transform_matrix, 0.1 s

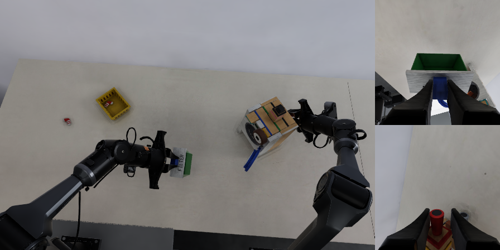R 503 -401 77, 60 37 -71, -61 -36 -71, 29. L 279 17 172, 15 -57 -81, 97 -7 23, 18. Camera 71 -36 966, 39 2 -92, 6 -100 0
right matrix: 0.518 -0.611 0.599 0.503 -0.855 -0.359 0.374 -0.401 -0.014 -0.706 -0.708 0.077; gripper: 0.029
left matrix: 0.186 0.970 0.154 0.279 0.819 -0.067 -0.569 0.017 -0.542 0.233 -0.807 0.172; gripper: 0.018

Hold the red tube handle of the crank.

right matrix: 0.526 -0.598 0.605 0.509 -0.851 -0.372 0.372 -0.400 0.003 -0.710 -0.704 0.082; gripper: 0.000
left matrix: 0.187 0.970 0.155 0.280 0.819 -0.067 -0.570 0.017 -0.542 0.233 -0.807 0.172; gripper: 0.000
